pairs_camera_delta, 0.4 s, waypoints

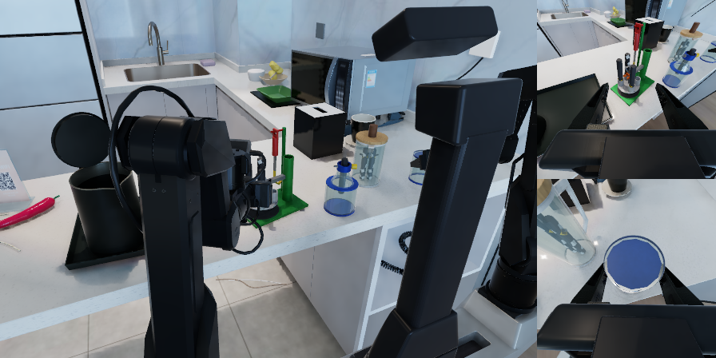R 449 -44 989, -11 4 99, 99 -7 11, 75. L -40 4 741, 16 -30 94, 99 8 -15, 80. Camera 533, 0 -87 -49

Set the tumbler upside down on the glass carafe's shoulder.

R: position x=-44 y=-73 z=-85 rotation rx=+6.5 ry=-10.1 rz=-3.6 grip=-13 | L: position x=+0 y=+0 z=+0 rotation rx=-0.1 ry=+0.0 rz=+0.0 grip=+1
